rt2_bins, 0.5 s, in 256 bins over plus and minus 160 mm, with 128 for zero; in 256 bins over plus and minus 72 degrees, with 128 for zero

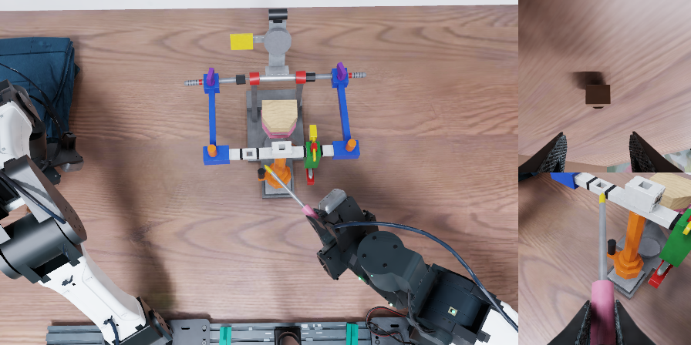R 189 -36 197, 66 57 -49, 65 -76 1, 13. L 278 503 68, -31 34 -89, -75 -66 1, 39. Camera 22 55 891, 33 0 -94, -1 -100 0

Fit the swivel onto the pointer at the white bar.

0 128 128 128 128 128 128 255 119 135 100 126 131 129 143
